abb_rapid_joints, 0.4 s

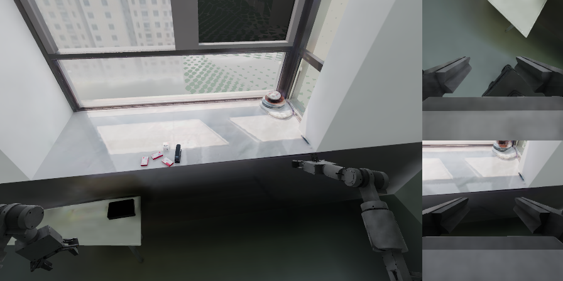R joints 108 -83 -65 -81 13 52 -10, 753 -454 237, 76 0 -65, 2 -100 3, 74. L joints 89 95 -106 -99 -4 99 -38, 361 551 106, -1 -1 -100, 58 -81 0, 74. Torso joints 117. Base. Camera 105 -2 970, 74 -1 -68, 0 -100 1
T_ROB_R: MoveAbsJ [107.7,-83.2,-65.2,-81.2,12.8,52.2,-9.5], vmax, fine, tool0;
T_ROB_R: g_MoveTo 74.2;
T_ROB_L: MoveAbsJ [88.8,95.0,-105.9,-99.4,-3.8,99.3,-38.5], vmax, fine, tool0;
T_ROB_L: g_MoveTo 73.7;
Set_torso [117.0];
Set_base [0.0,0.0,0.0];

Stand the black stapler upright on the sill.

Set_base [19.1,5.1,-2.0];
